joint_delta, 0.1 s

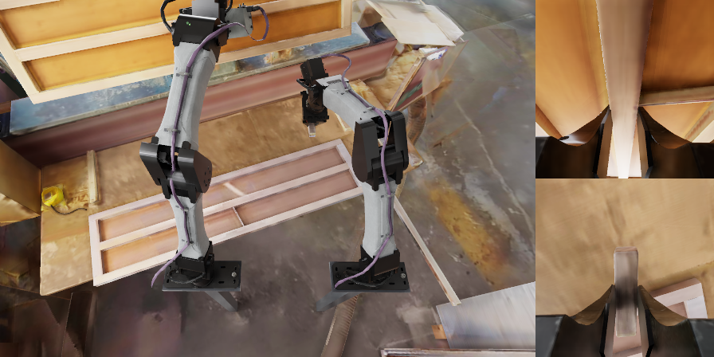R joints 18 126 105 -41 10 14, 488 -94 83, 49 -2 -87, 2 -100 3, 21. L joints -10 112 134 -51 -26 77, 517 248 412, 85 30 -44, -42 -14 -90, 24. Camera -157 48 856, 48 0 -88, 1 -100 0

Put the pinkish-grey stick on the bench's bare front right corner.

R437491492532426394479 L500500500500500500476
